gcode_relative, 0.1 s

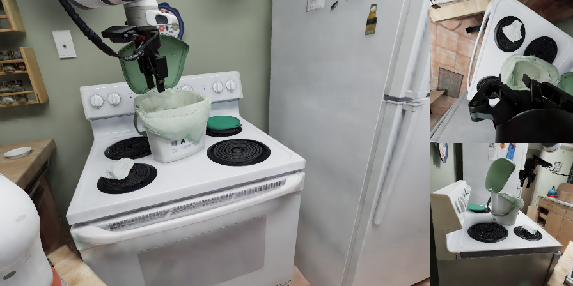R 474 149 272, 7 5 -100, 21 98 6, 61. Camera 7 -445 396, 71 57 -40, 61 -79 -6

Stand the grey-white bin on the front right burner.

G91 G1 X12.0 Y-5.2 Z-1.2 A0.2 B0.2 C-0.6 S60.9
